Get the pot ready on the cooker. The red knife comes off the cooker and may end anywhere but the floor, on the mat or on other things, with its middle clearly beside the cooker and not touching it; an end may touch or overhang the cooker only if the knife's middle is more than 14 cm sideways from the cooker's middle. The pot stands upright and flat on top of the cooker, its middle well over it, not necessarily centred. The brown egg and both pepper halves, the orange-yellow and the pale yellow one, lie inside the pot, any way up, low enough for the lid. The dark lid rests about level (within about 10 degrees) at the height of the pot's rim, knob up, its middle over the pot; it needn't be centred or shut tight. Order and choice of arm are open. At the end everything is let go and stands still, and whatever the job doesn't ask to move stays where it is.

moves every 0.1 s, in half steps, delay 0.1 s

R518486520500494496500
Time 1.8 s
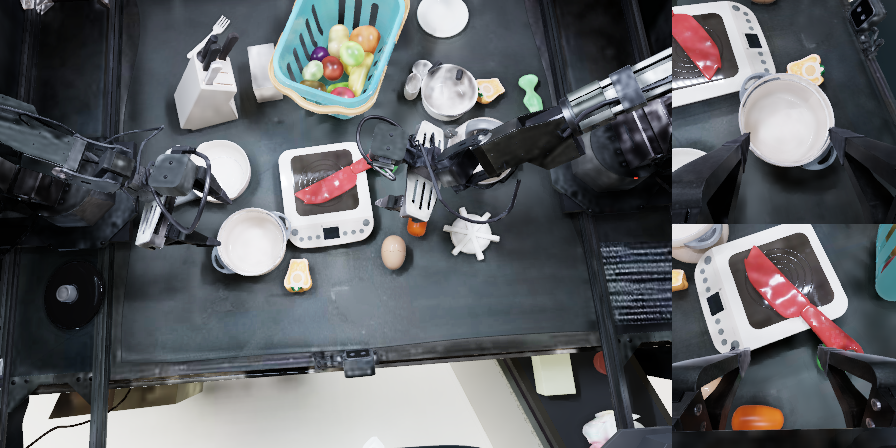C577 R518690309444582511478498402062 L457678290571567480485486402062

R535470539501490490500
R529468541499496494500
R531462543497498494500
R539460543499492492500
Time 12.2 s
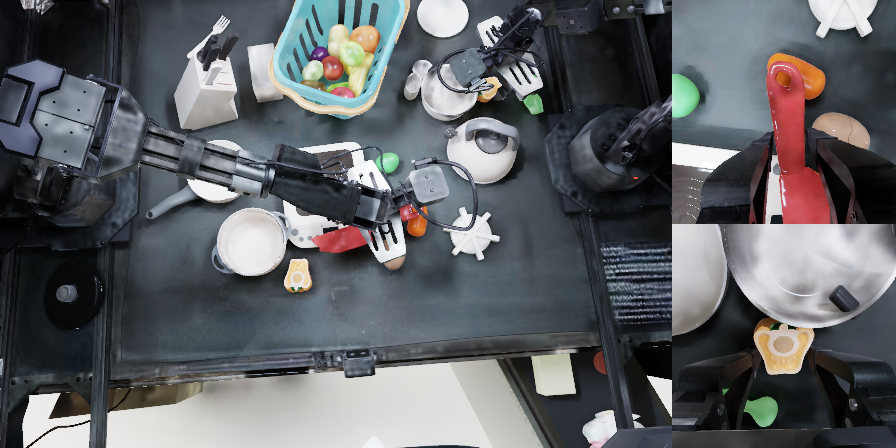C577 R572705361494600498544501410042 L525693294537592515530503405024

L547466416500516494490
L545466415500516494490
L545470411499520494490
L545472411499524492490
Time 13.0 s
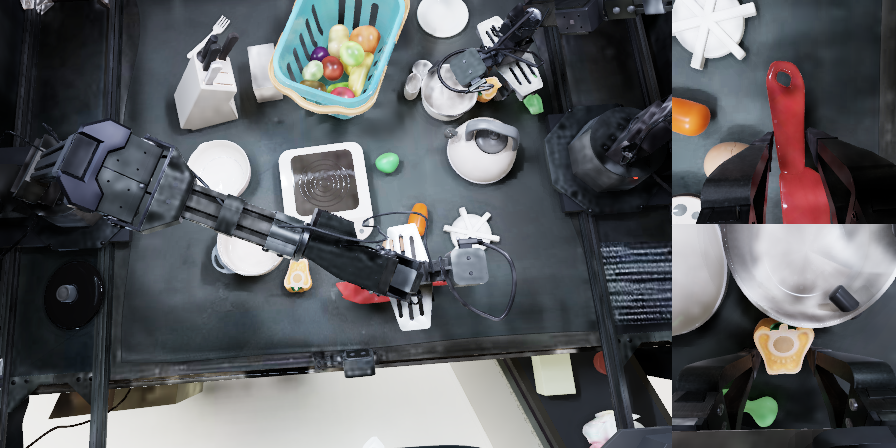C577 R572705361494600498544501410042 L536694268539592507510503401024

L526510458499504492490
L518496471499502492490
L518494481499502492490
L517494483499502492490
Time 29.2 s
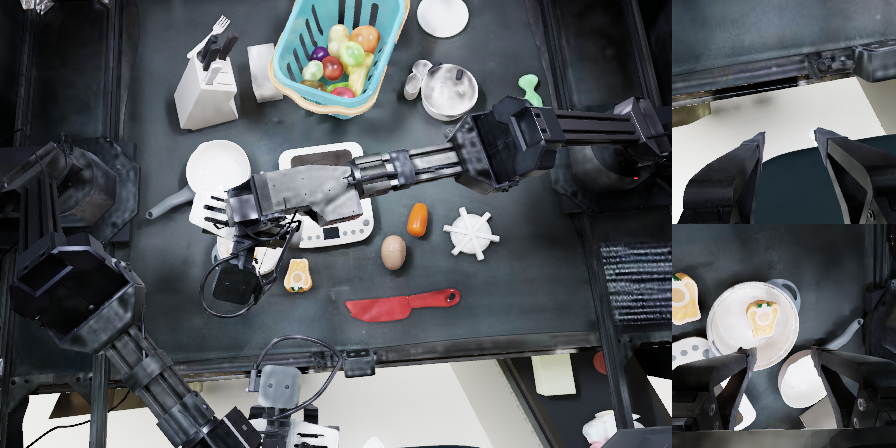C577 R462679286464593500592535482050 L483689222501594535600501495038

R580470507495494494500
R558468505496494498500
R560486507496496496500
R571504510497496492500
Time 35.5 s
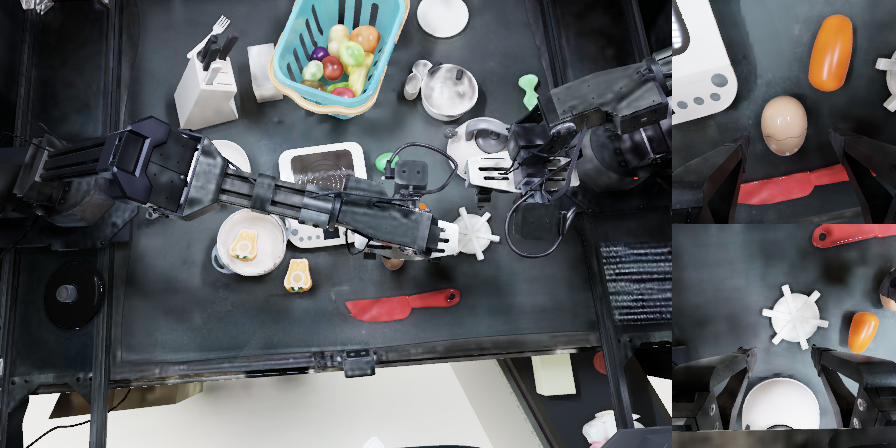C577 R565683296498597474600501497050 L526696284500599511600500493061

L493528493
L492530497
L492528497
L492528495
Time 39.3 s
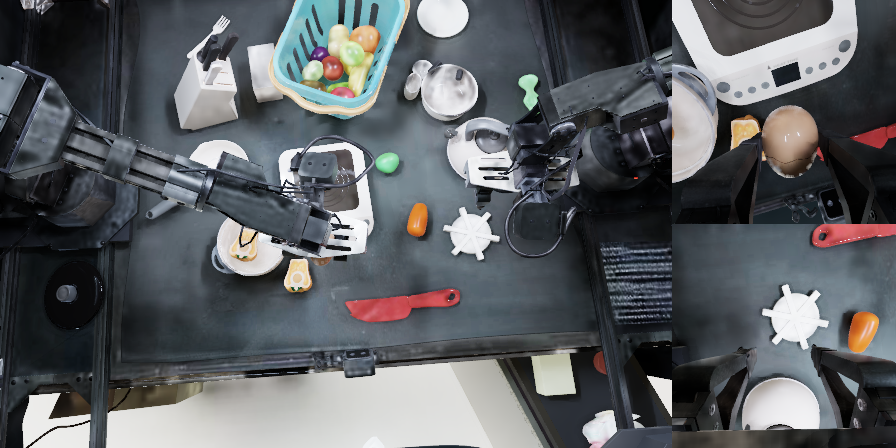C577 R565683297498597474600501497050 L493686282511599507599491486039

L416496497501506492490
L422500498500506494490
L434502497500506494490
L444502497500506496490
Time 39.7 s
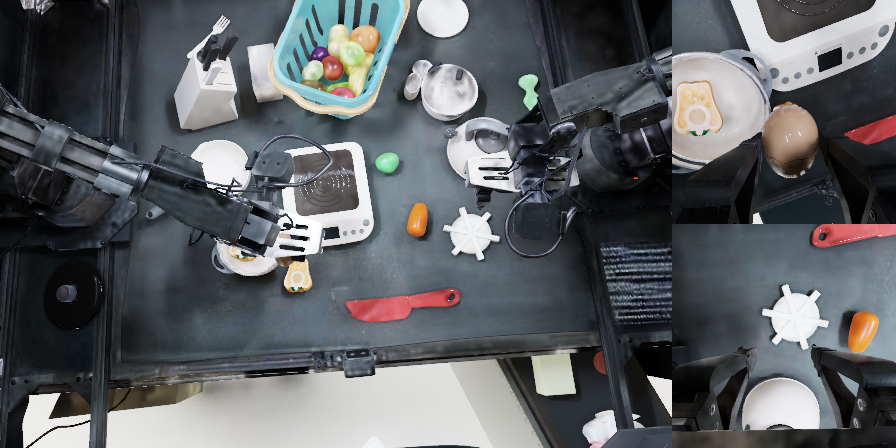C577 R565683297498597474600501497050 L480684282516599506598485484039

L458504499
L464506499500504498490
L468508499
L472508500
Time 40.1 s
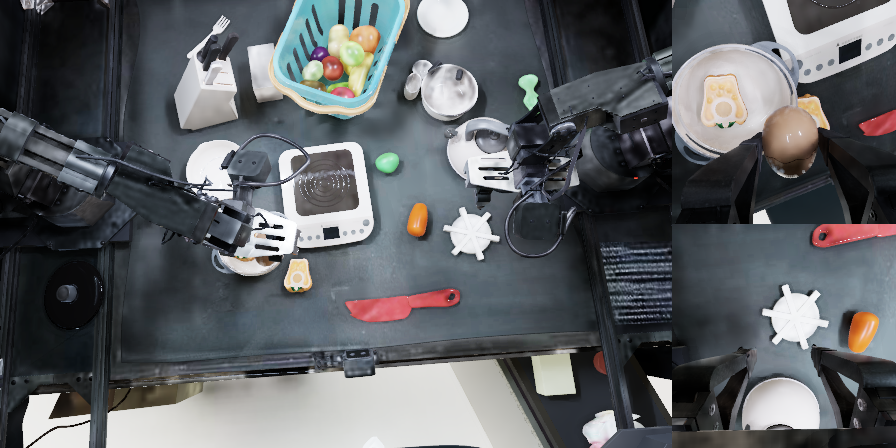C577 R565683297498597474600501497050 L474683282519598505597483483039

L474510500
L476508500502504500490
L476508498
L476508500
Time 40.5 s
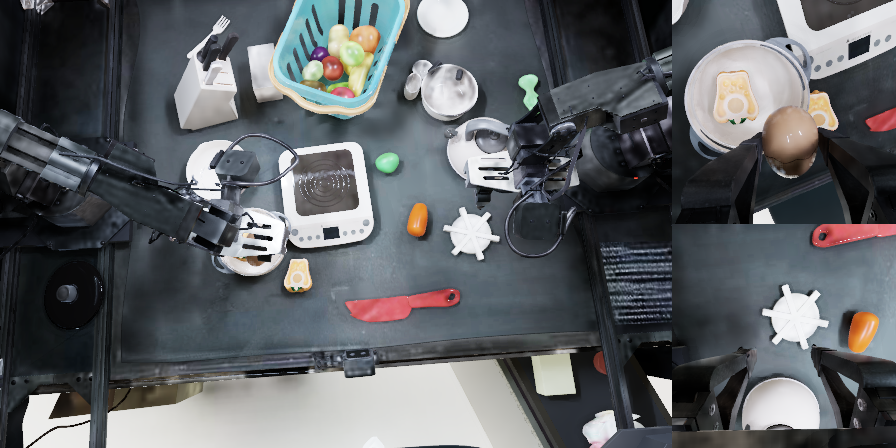C577 R565683297498597474600501497050 L470683282520598505597481482039

L480510498
L486512501
L490510499
L492512499
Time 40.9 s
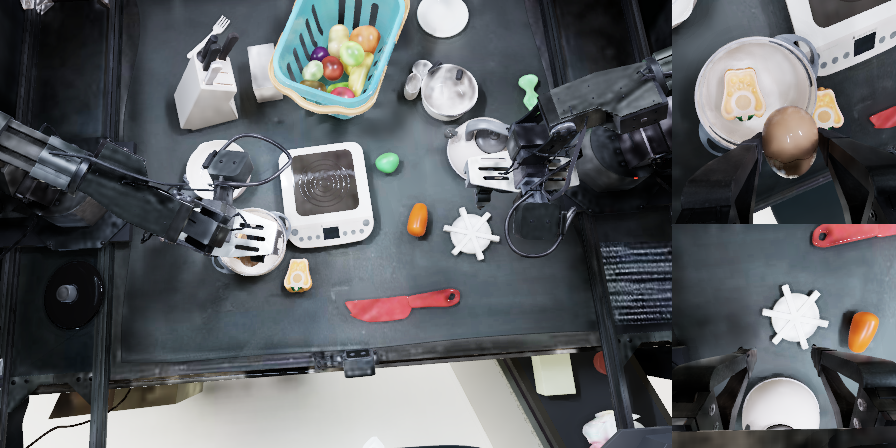C577 R565683297498597474600501497050 L468683281520598505596481482039

L492510499
L492510499
L494510501
L498508502
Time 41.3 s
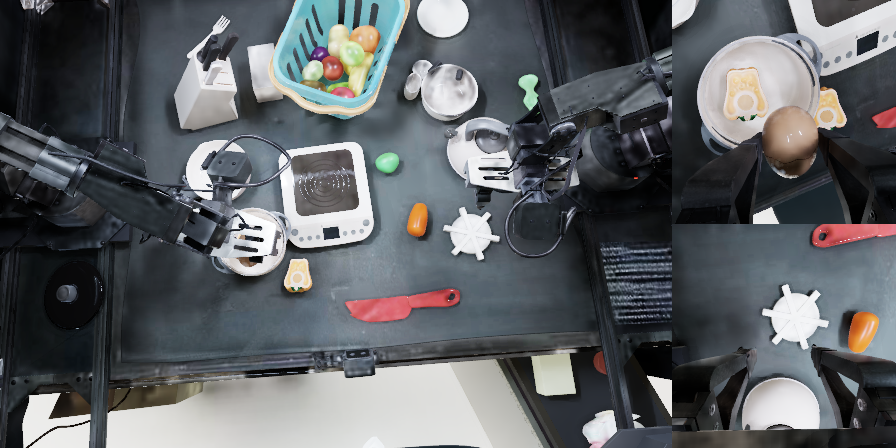C577 R565683297498597474600501497050 L468684281520598505596481481039

L498506500
L498504500
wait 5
L511506517
L517512536500502498490
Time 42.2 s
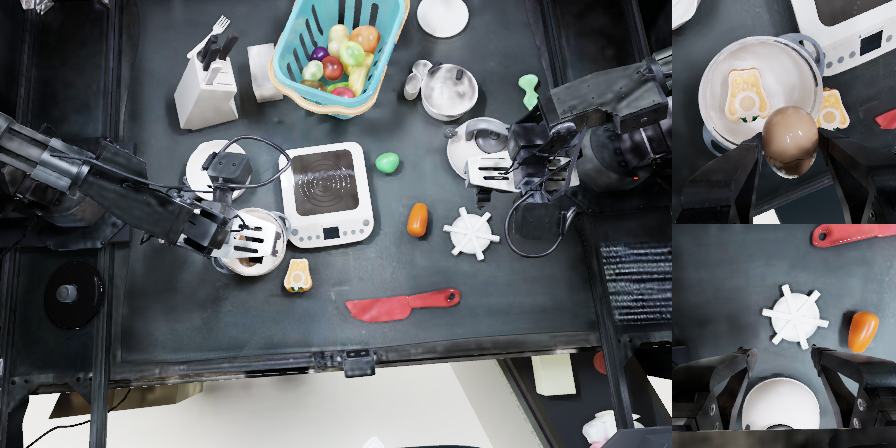C577 R565683297498597474600501497050 L467684281519598506596482480039

L515510533
L508522523
L503532508
L501534506
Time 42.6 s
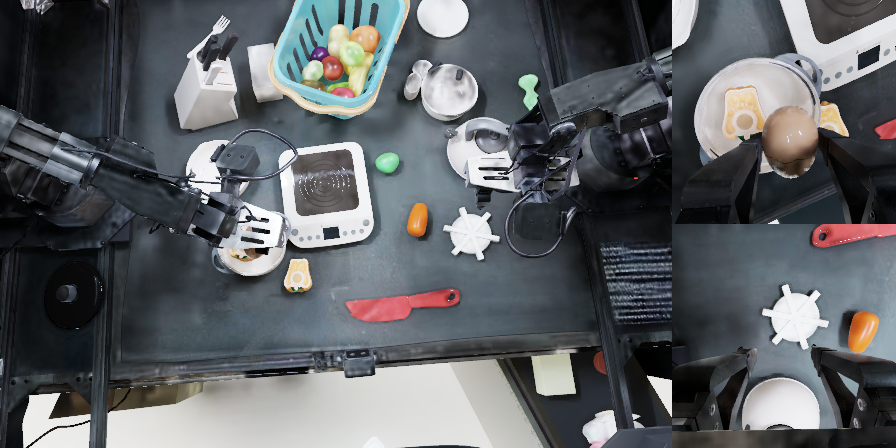C577 R565683297498597474600501497050 L469687285520598505596481479039

L501524508
L501518508
L499520508
L501518508
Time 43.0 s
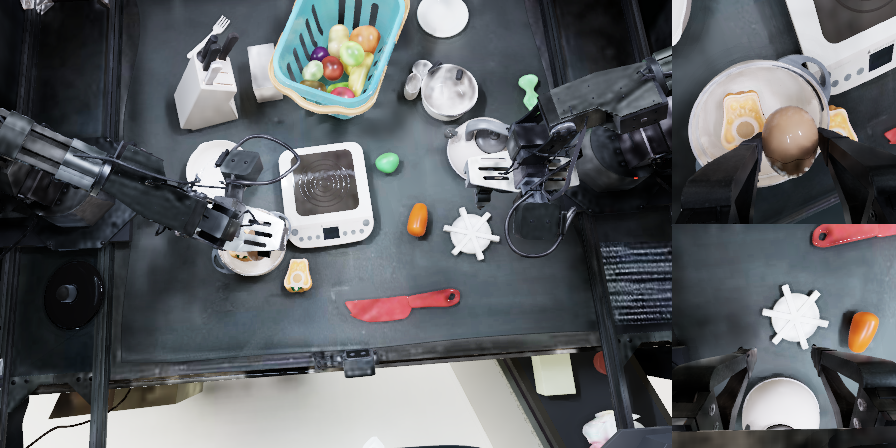C577 R565683297498597474600501497050 L469692285520598505596481478039

L501518508
L501518508
L499516508
L501510508
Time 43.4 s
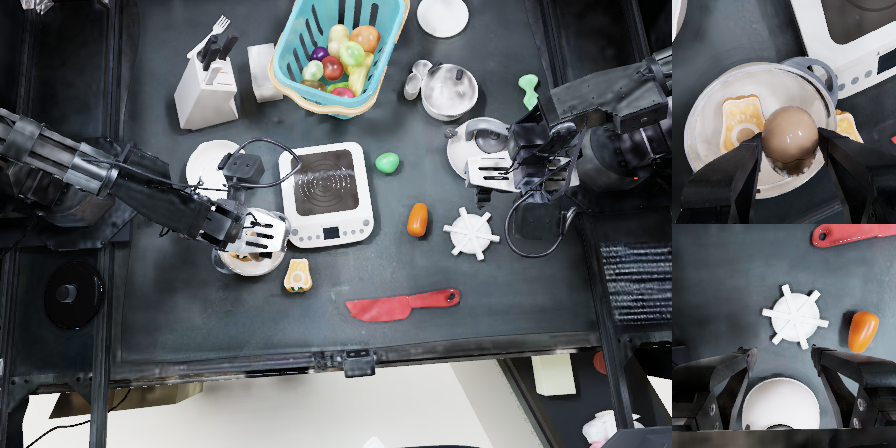C577 R565683297498597474600501497050 L469695285520598505596481478039

L501506508
L499504508
L499502508
L501502508
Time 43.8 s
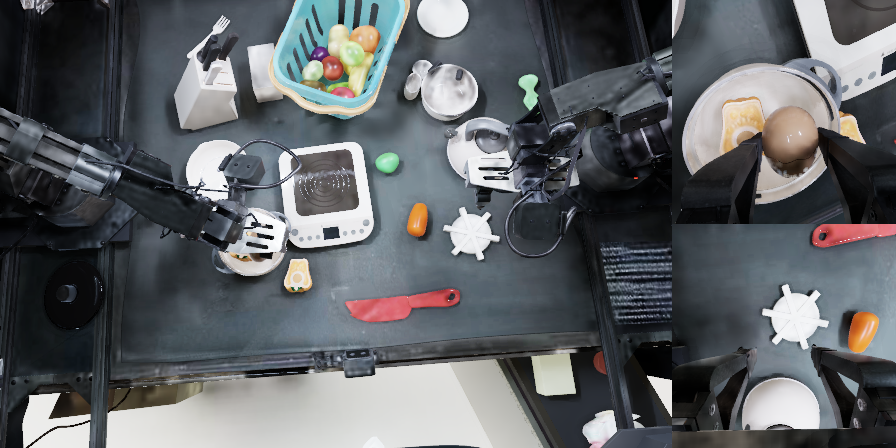C577 R565683297498597474600501497050 L470696285520598505596481478039

L501502508
L500502506500498502514
L500500502500500500509
L500500500500500500505
hold
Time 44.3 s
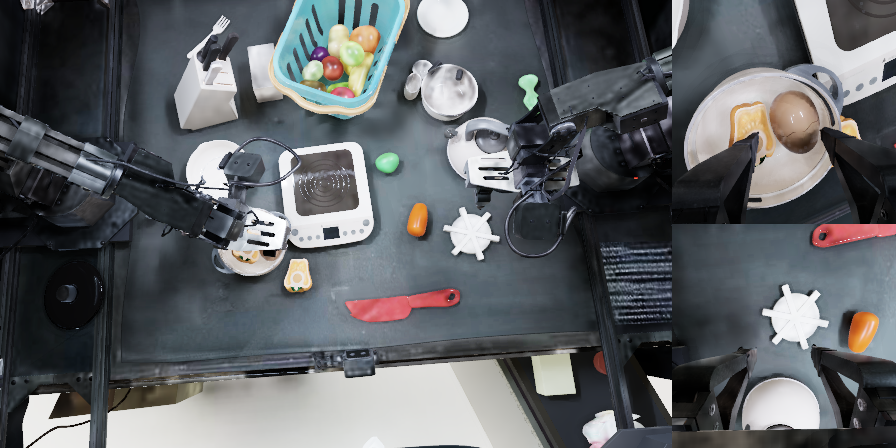C577 R565683297498597474600501497050 L470696286520598505596482479048

hold
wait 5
L496472500
L494446501
L492434505504510502475
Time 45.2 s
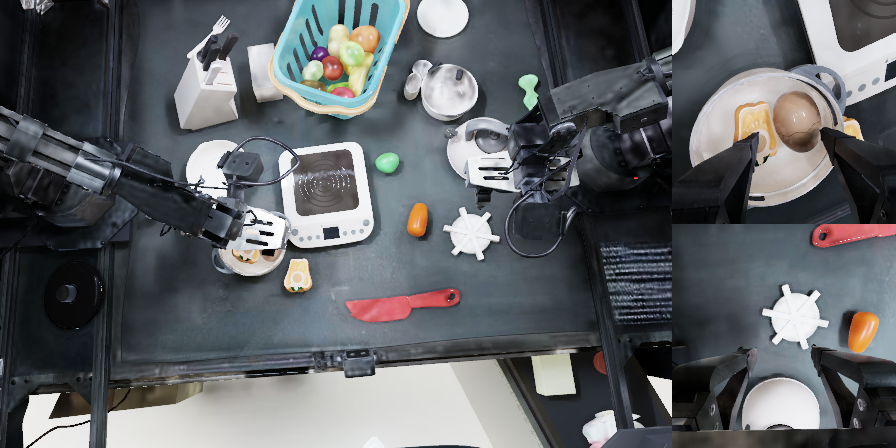C577 R565683297498597474600501497050 L468695286519598506596483479048

L490436503510522505475
L485446507513528507486
L481450508515530509500
L484464505513528507500
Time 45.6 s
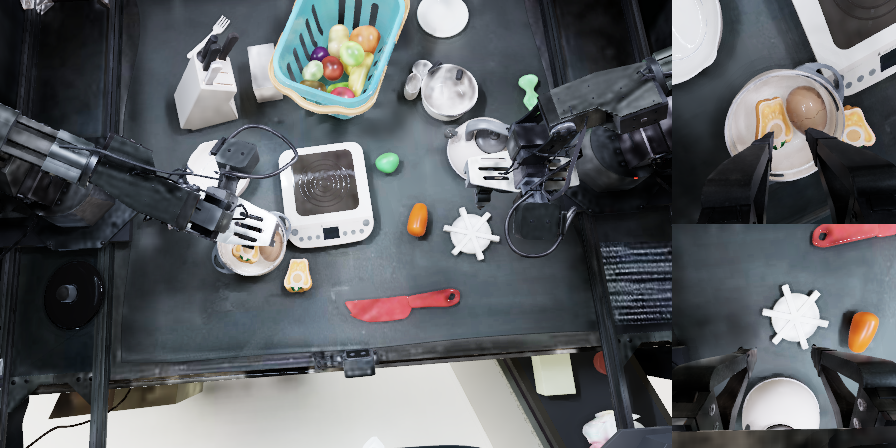C577 R565683297498597474600501497050 L465687289513599511594491467023

L488476503512524505500
L490484499508522503500
L496486500506516500500
L496492500506514500500
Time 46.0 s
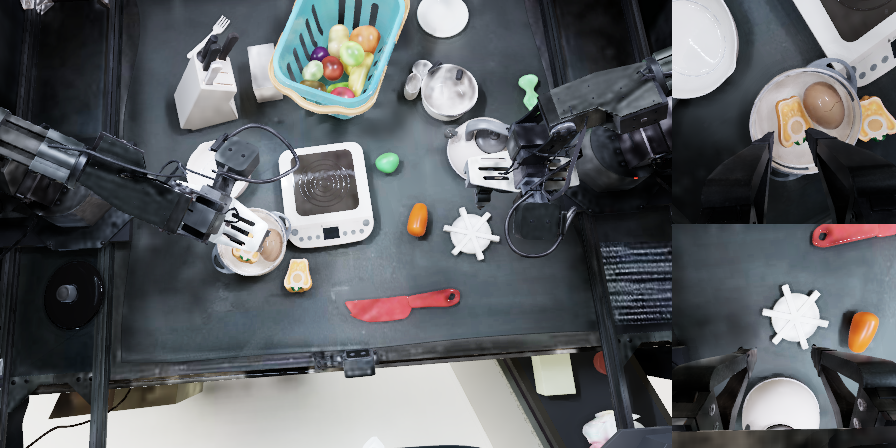C577 R565683297498597474600501497050 L461684290510598516589498454023

L494498500506514500500
L490504499506514502500
L492502499504510502500
L496498498502506500500
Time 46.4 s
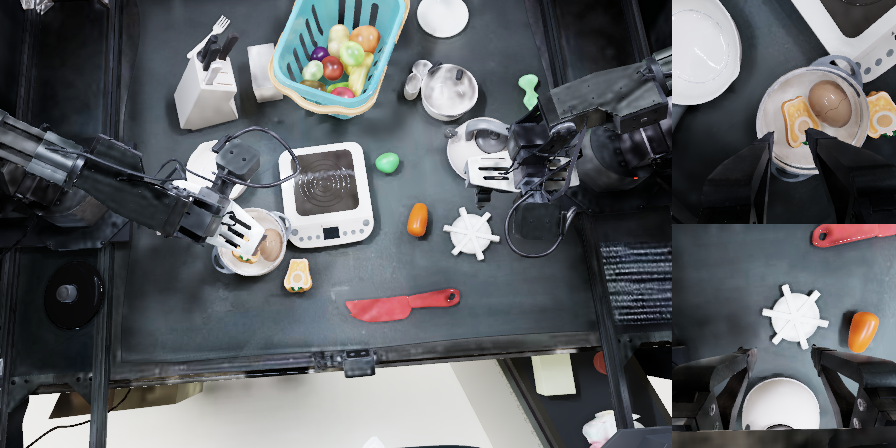C577 R565683297498597474600501497050 L460685291510598518586501449023

hold
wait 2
L498498496
hold
hold
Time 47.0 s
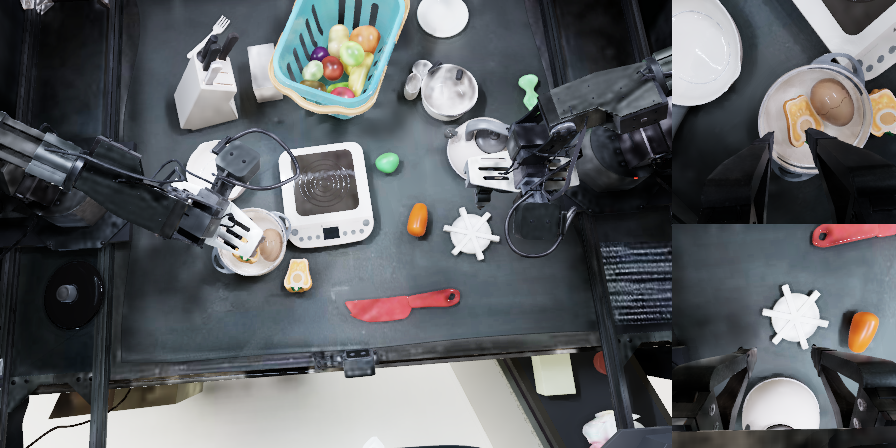C577 R565683297498597474600501497050 L460685291510598519585502447023

hold
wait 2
L479506512
L462512525
L468510521
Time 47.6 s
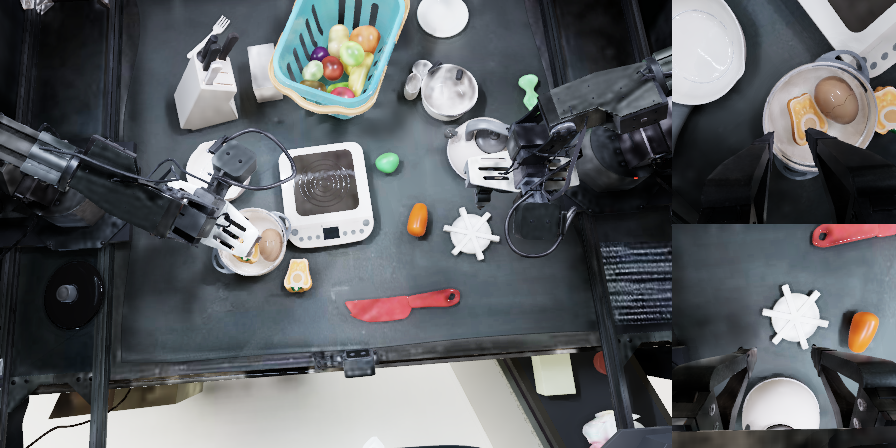C577 R565683297498597474600501497050 L457685291510598519584502446023

L483522517
L491536513
L495538510
L495532508
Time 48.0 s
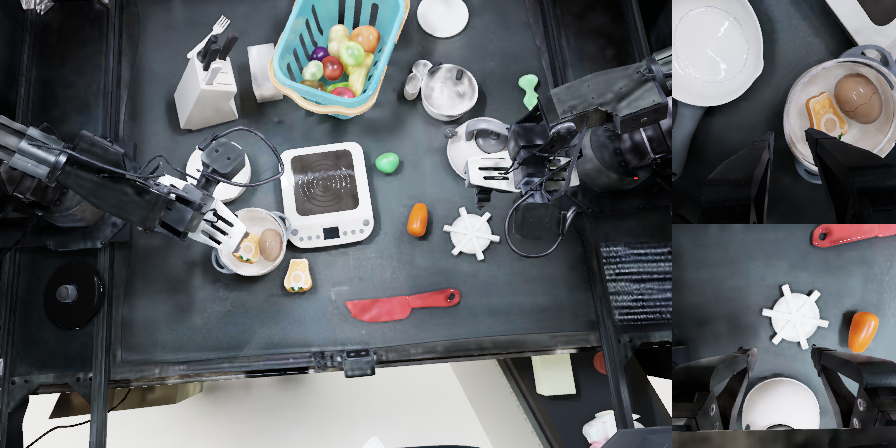C577 R565683297498597474600501497050 L454688293511598518584501445023

L497528508
L500526506
L500526506
L500524506
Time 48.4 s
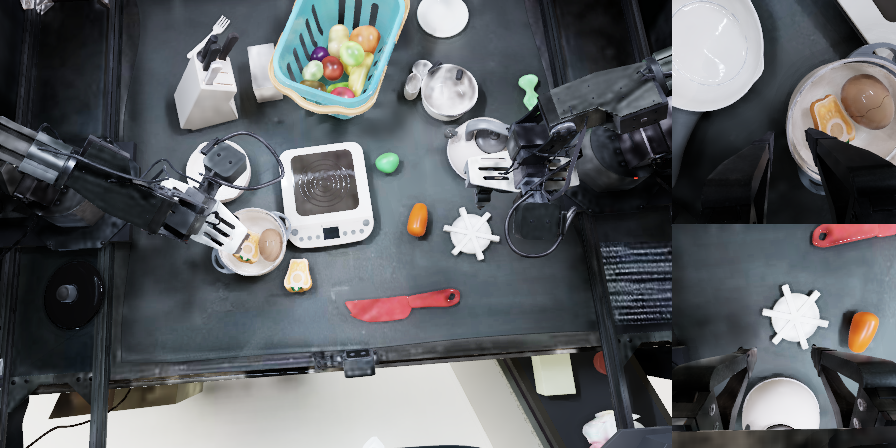C577 R565683297498597474600501497050 L454692293511598518584501445023

L500524506
L497522508
L499518508
L500514506
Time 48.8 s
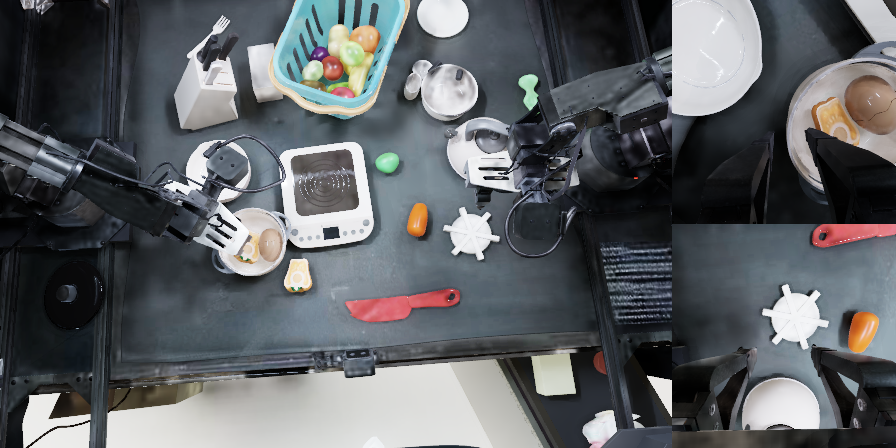C577 R565683297498597474600501497050 L454695293511598518583500445023

L500510506
L500508506
L498508506
L498508506
L498506506
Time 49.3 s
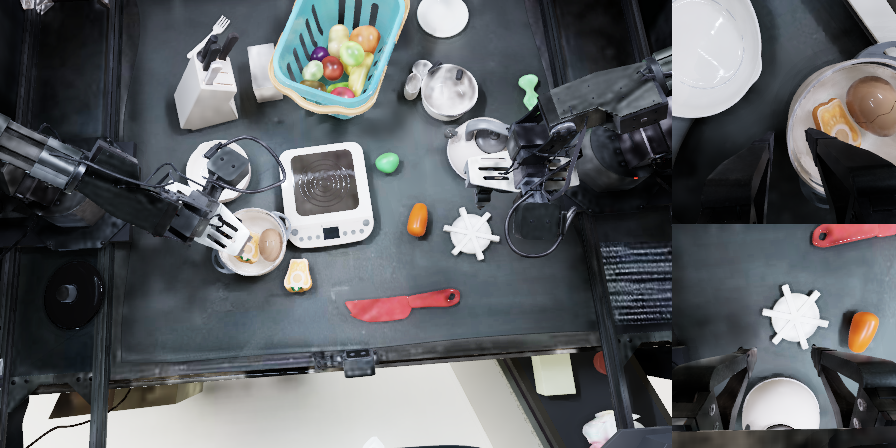C577 R565683297498597474600501497050 L454696293511598518584501445023

L500504506
L500502504500498502477
L500502502500500502477
L498500500500500500490
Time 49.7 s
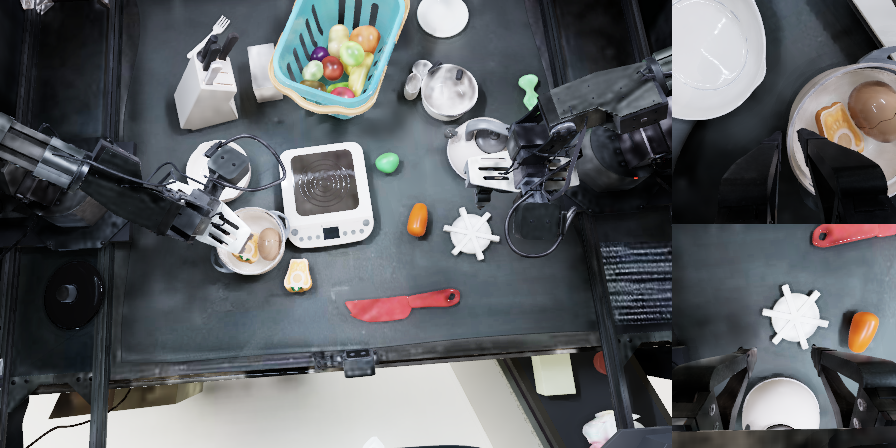C577 R565683297498597474600501497050 L454697294510598518584501446009

L498500500500500500494
L500500500500500500494
L500500500500500500494
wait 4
L500470500
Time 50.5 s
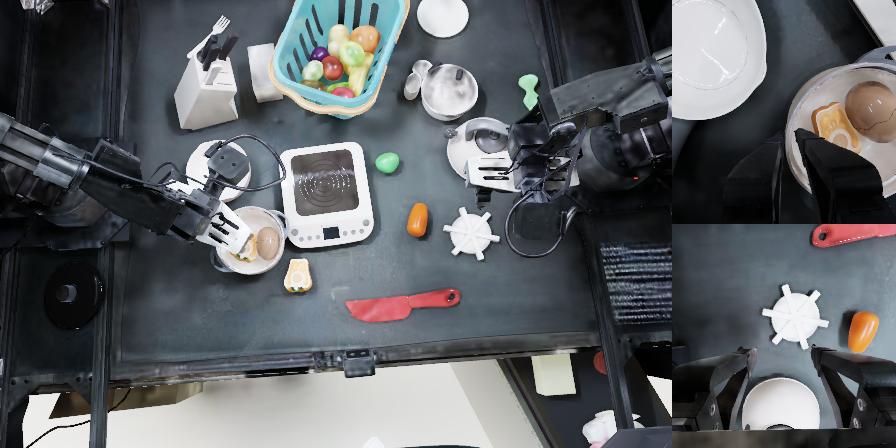C577 R565683297498597474600501497050 L454697294510598518584501446007

L502438500
L525412516
L552398530
L567424544
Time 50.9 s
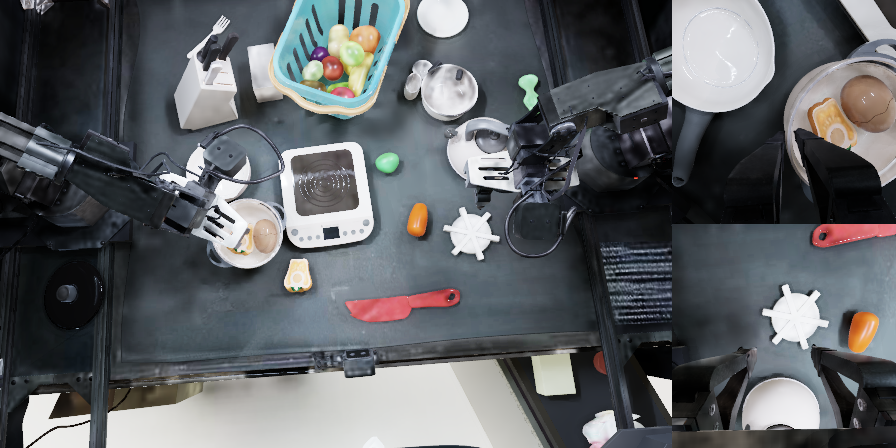C577 R565683297498597474600501497050 L454688296508598519584504446006

L572454548
L574474548
L574480550
L576482550
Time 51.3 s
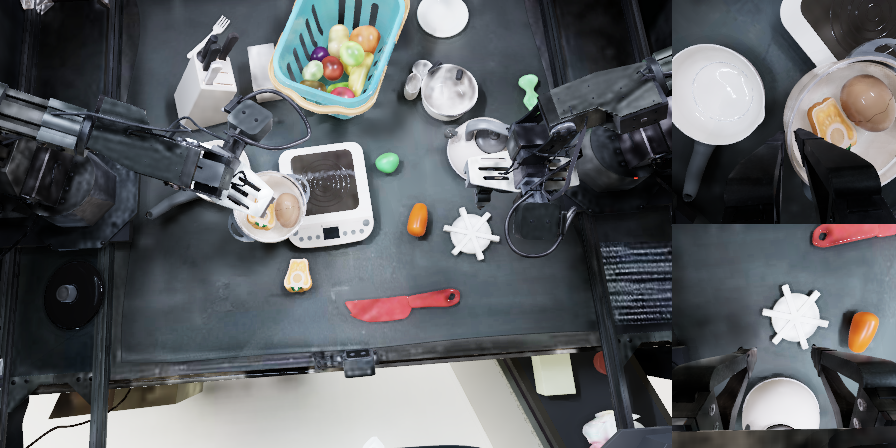C577 R565683297498597474600501497050 L464682305508598519584504447006

L576484550
L576488550
L570490546499500494496
L559492537500500494496
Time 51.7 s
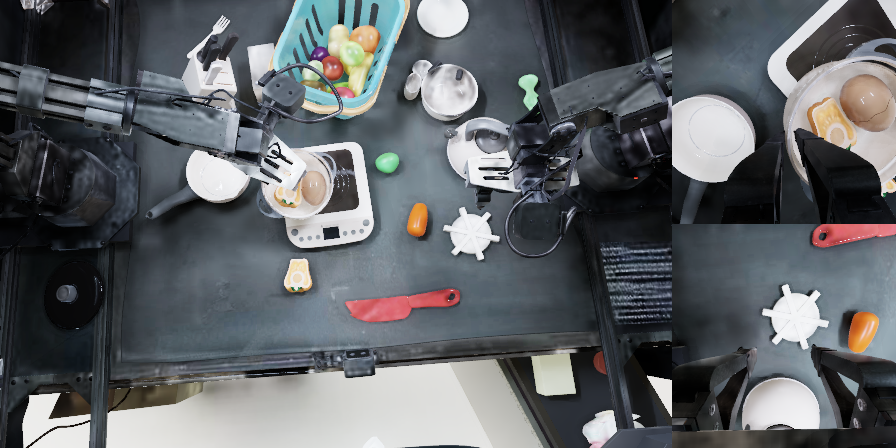C577 R565683297498597474600501497050 L475682315507598519585504447006

L546498526500500494496
L539506517500502494496
L533508513501502492496
L527502508501502492496
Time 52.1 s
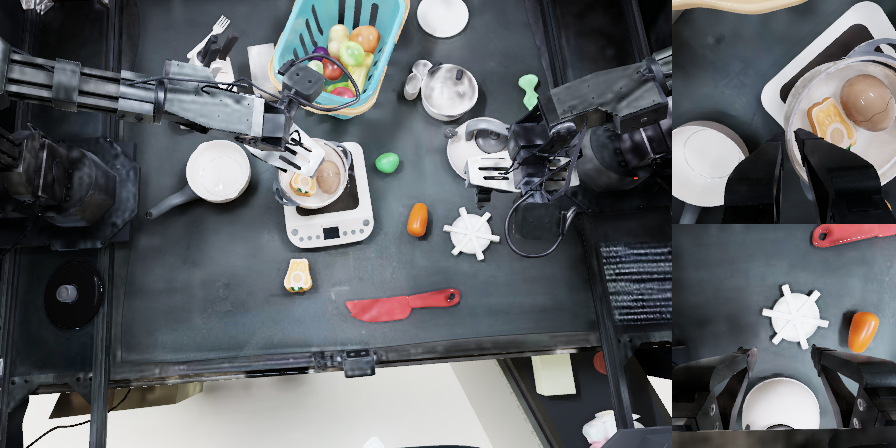C577 R565683297498597474600501497050 L480684320506598519585505447006

L524500506501502492496
L520500504500502494496
L516506503
L514508501
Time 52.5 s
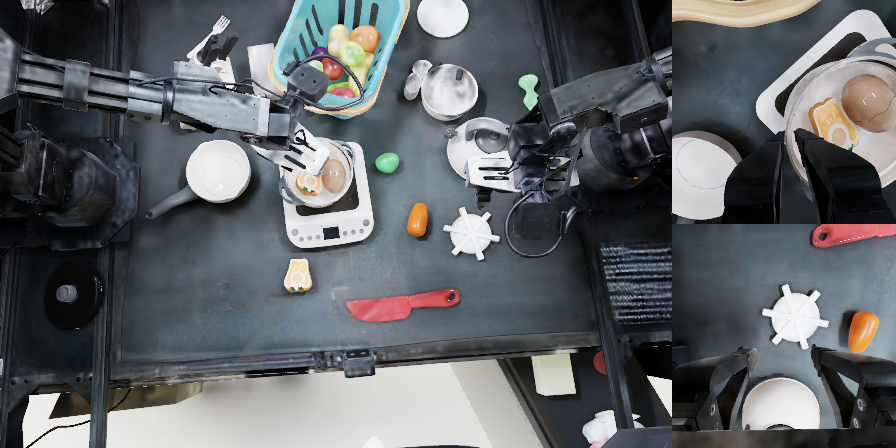C577 R565683297498597474600501497050 L482686320508598518585503447006

L512510503
L508508501
L506504500
L504504500
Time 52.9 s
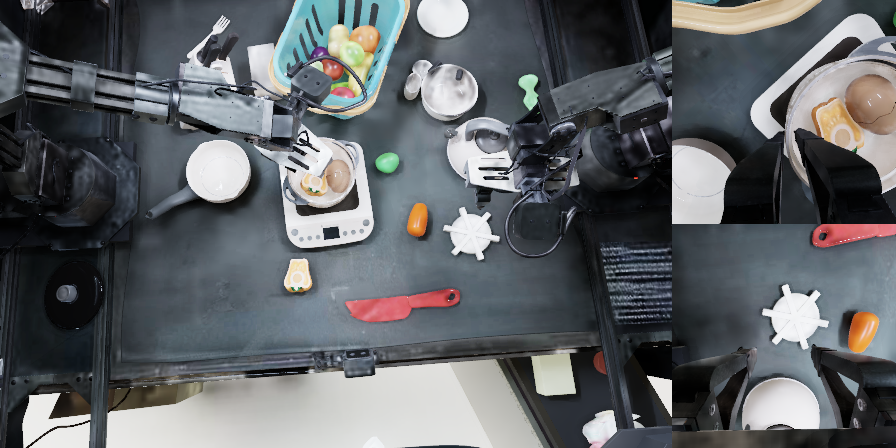C577 R565683297498597474600501497050 L483688321509598518584502447006

hold
hold
hold
hold
L500500500500500500516
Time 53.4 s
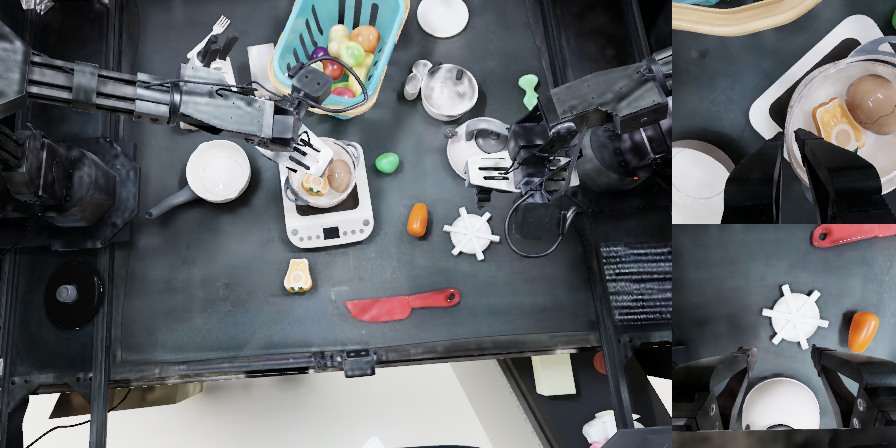C577 R565683297498597474600501497050 L484688321510598518584502446006

L500500500500500500516
L500498500500500498512
L502496500
L502496500
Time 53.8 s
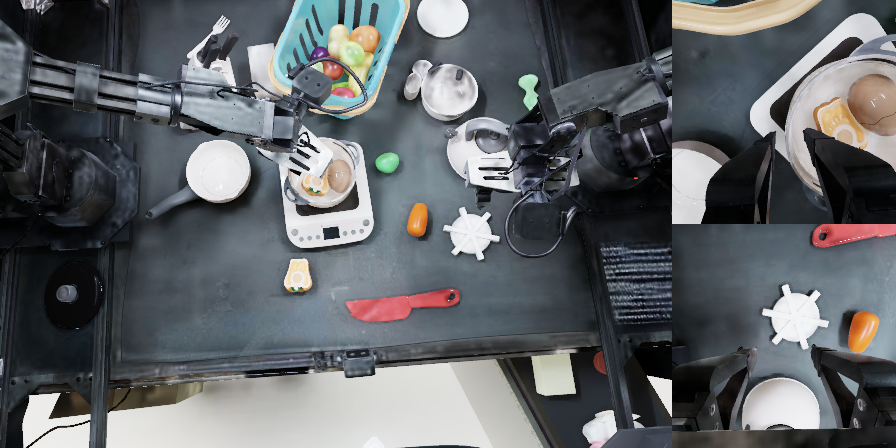C577 R565683297498597474600501497050 L483689321509598519584502446020

L502494500
L502494500
L502494500
L502496500
L502494500
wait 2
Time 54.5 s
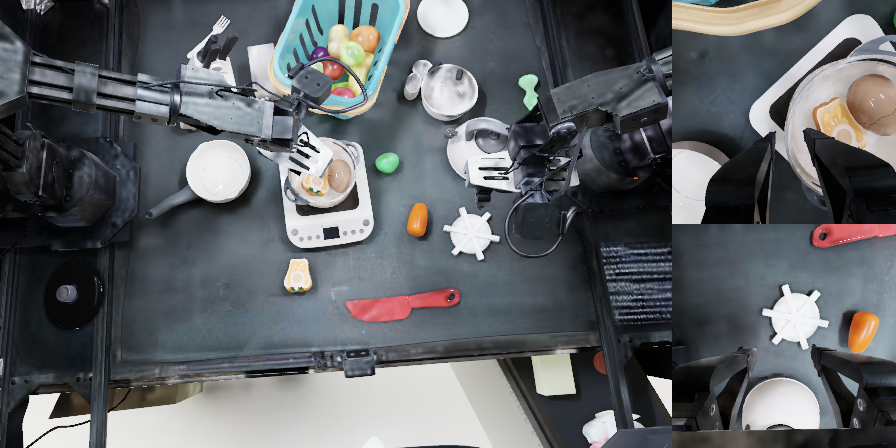C577 R565683297498597474600501497050 L483689321510598519584502446020

hold
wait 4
L496472498
L492442495
L497442494
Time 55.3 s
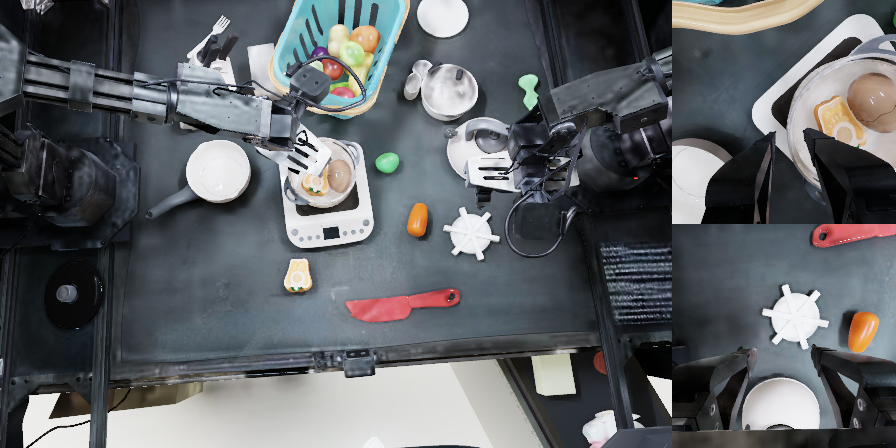C577 R565683297498597474600501497050 L482686321509598519585502447020

L482450478500502498528
L463458463502504496528
L450460452504506496516
L438482447504508498500
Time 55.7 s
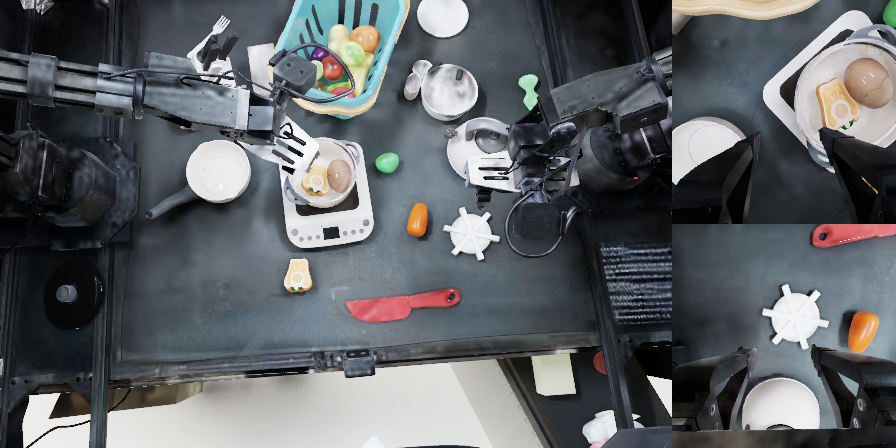C577 R565683297498597474600501497050 L478677318511597520585501447047

L432502448504506498500
L430514448504506498500
L453512462504506500500
L453514462504506500500
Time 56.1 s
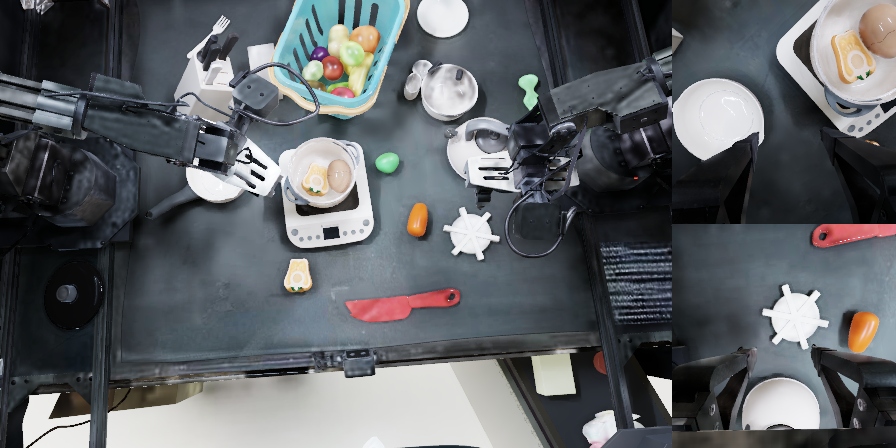C577 R565683297498597474600501497050 L467676310514597522584500445048

L443516459504506500500
L434518450506508499500
L451516462504506500500
L451516464504506502500
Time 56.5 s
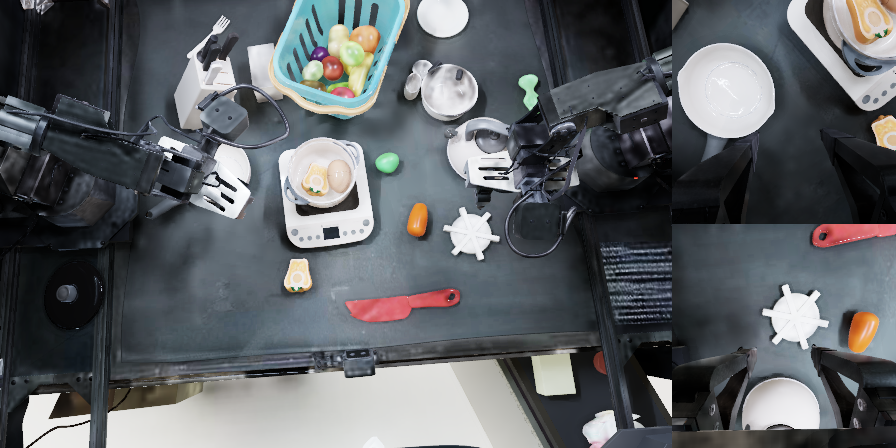C577 R565683297498597474600501497050 L457677303516596523583500444048

L443518463506506502500
L430518452506508500500
L449516464506508502500
R478500494500500500513 L449516466506506502500
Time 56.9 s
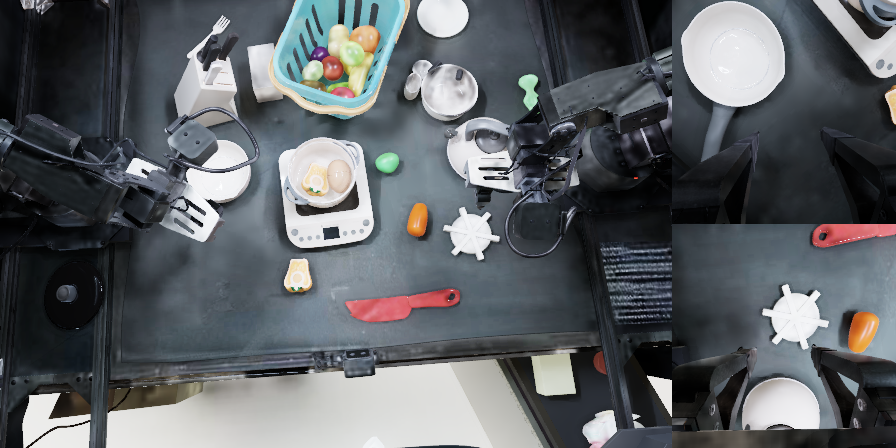C577 R565683297498597474600501497050 L448678296519595524582499442048

R457504488502500500513 L441520465508504503500
R439504483500500500507 L430520454508508501500
R453500486 L448518468508508503500
R445500483 L448516472508506503500
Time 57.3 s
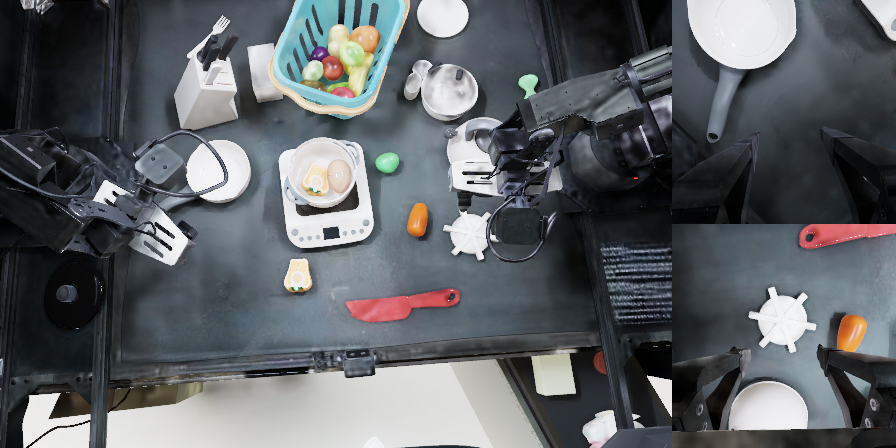C577 R559685295500597475600500497061 L439680289521595525581498441048

R432502478 L442518469508504503500
R418504473 L431520458508508503500
R436502479 L446518469508508503500
R434500476 L444518473510506503500
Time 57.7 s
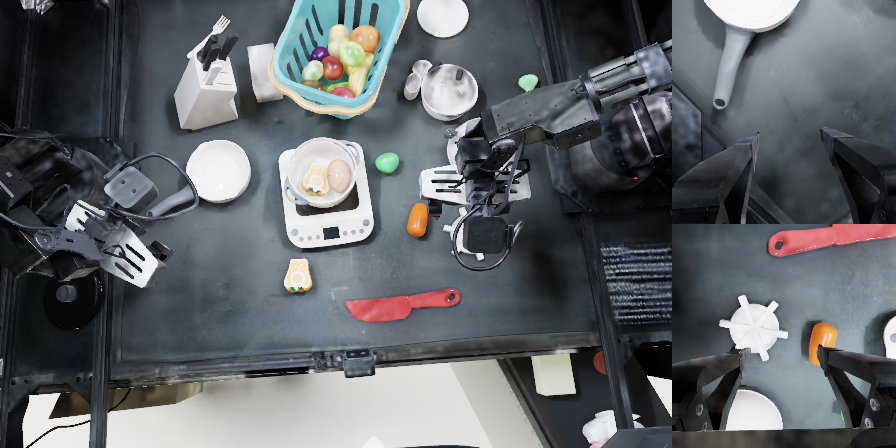C577 R548686293500597475600499497061 L429681283522594526580498440048

R426500474 L438518471512504501500
R418502469 L427520464514508501500
R438498475 L442518473512508501500
R438498475 L442518479512506501500
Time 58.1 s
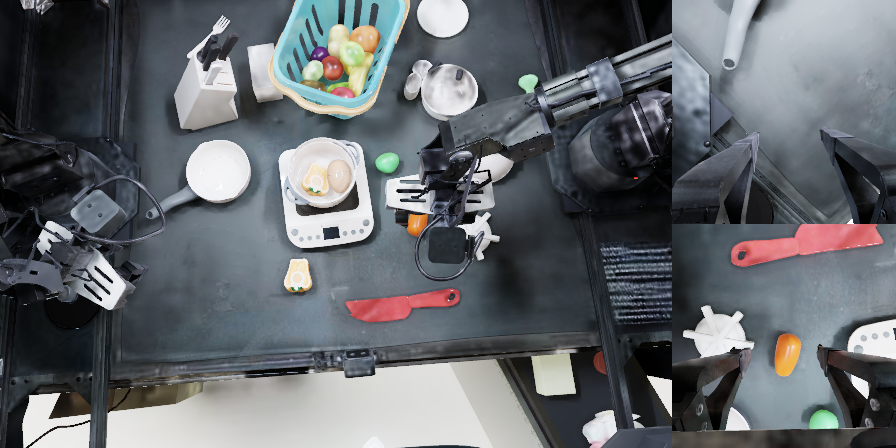C577 R535687289500597475600500497061 L419683276524593528579498438048

R430498474 L436518479510504501500
R418498469500500504500 L424518474510506501500
R438494475 L442514479510506501500
R438494475 L441512481510506501500
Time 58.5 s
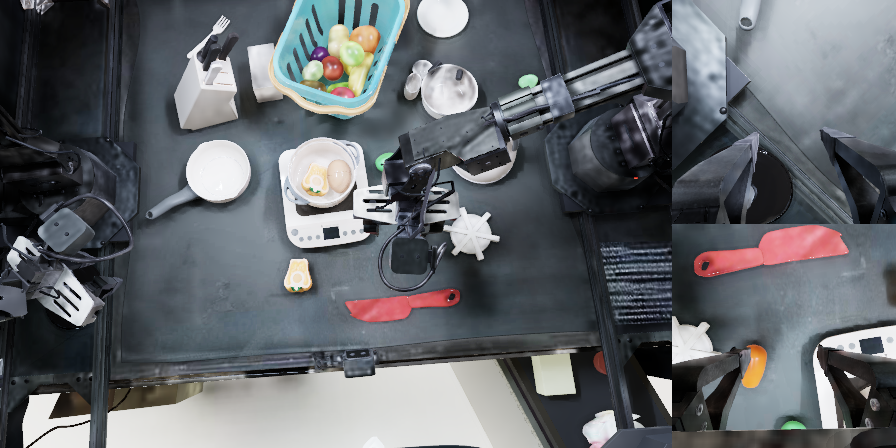C577 R524689286500597475600499497061 L409685272526592529577499437048

R432494474 L437512481508504499500
R432494472 L434512478508504499500
R440490475 L441510481508504501500
R457488480 L459508489508504501500
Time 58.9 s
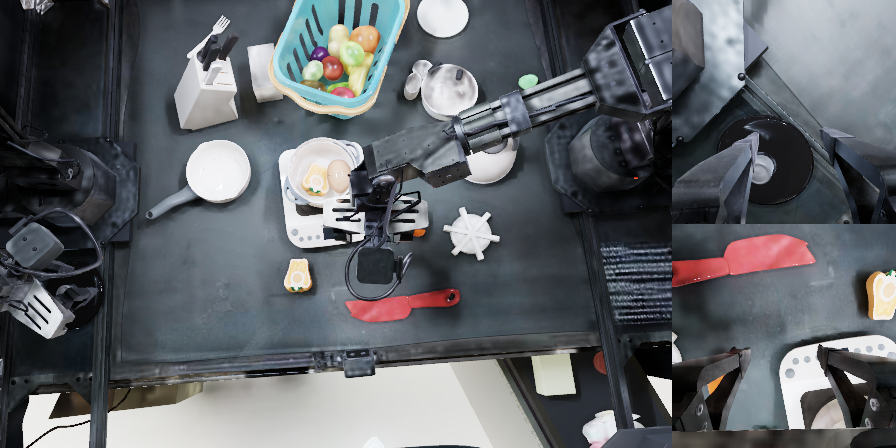C577 R513690283500597475600499496061 L399687269527591531576499436048

R465488481 L467506491506502500500
R469486481 L468506493506502499500
R471484482 L470506494506502499500
R475484486 L474506496506504499500
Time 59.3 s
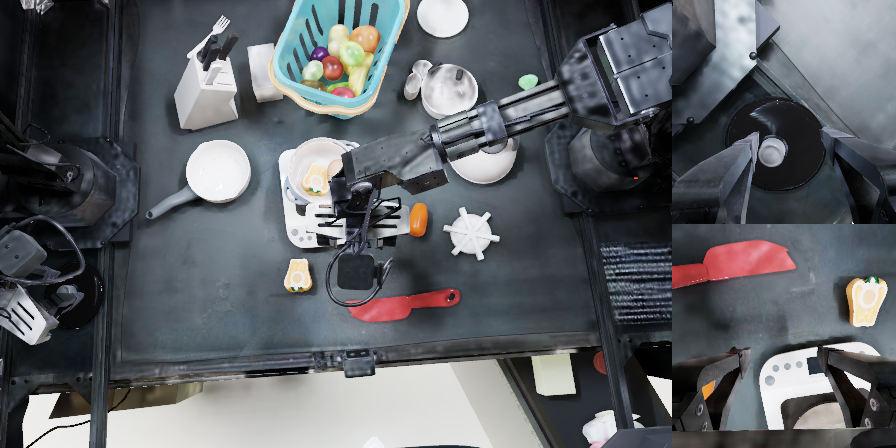C577 R507691282500597475600499497061 L393688267527591532576500435048

R477484486 L478506496
R477482484 L478506496
R479482484 L478506498506502500500
R479482484 L478504496506502500500
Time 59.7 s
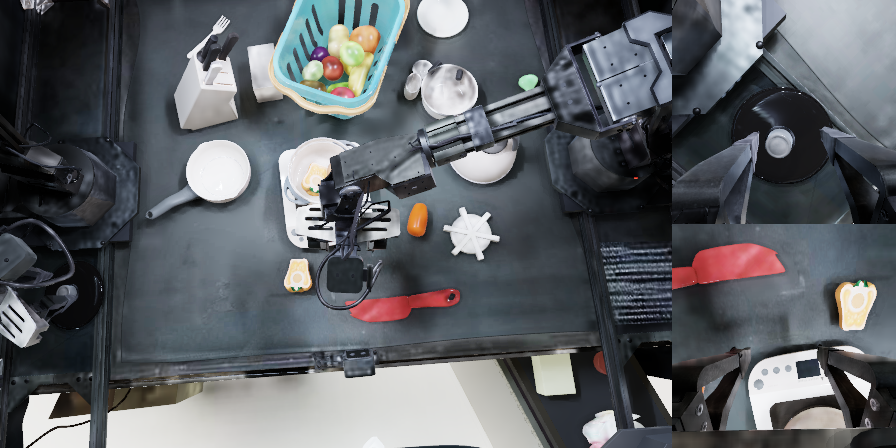C577 R504692281500597475600499497061 L390688266528591532576500434048

R485482487 L484504499
R491480489 L490504499
R495480490 L494504500
R495480490 L494504501
